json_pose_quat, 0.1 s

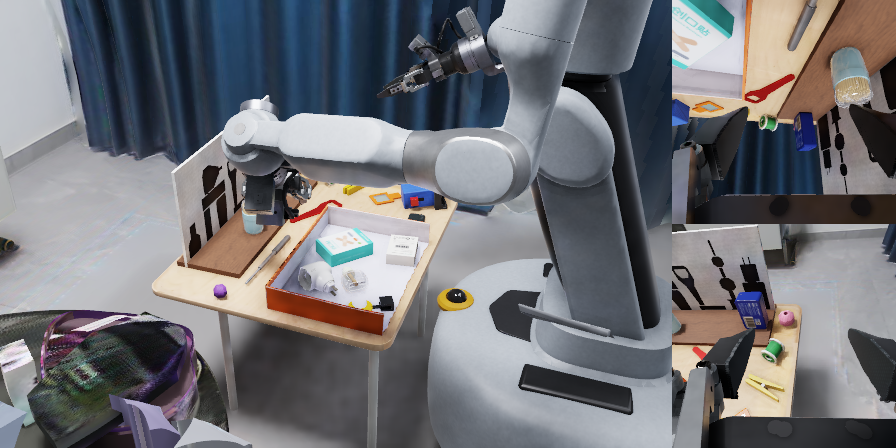R 387 -310 211, 88 14 -46, 11 -99 -10, 73. L 461 77 121, 21 -65 -73, 96 29 2, 79. Camera -54 1102 756, 32 -80 -51, -93 -36 -1
{"right": {"position": [0.387, -0.310, 0.211], "rotation": [0.070, -0.854, -0.022, -0.515], "gripper": 0.073}, "left": {"position": [0.461, 0.077, 0.121], "rotation": [0.301, 0.555, 0.746, -0.212], "gripper": 0.079}}

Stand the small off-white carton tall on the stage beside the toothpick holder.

{"right": {"position": [0.387, -0.311, 0.211], "gripper": 0.074}, "left": {"position": [0.436, 0.076, 0.128], "rotation": [0.303, 0.555, 0.745, -0.213]}}
